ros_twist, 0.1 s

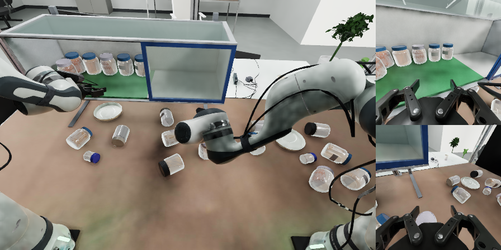R 454 -116 187, 62 -47 -63, -49 -86 15, 88. L 622 486 307, 88 -31 -35, -33 -95 2, 87. Camera -144 34 822, 71 -1 -71, 2 -100 3

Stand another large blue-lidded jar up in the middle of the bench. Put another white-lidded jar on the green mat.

right_twist: {linear: {x: 0.022, y: -0.047, z: 0.002}, angular: {x: 0.02, y: 0.21, z: 0.08}}
right_gripper: {position: 0.088}
left_twist: {linear: {x: -0.034, y: -0.102, z: -0.027}, angular: {x: -0.03, y: 0.03, z: -0.22}}
left_gripper: {position: 0.088}
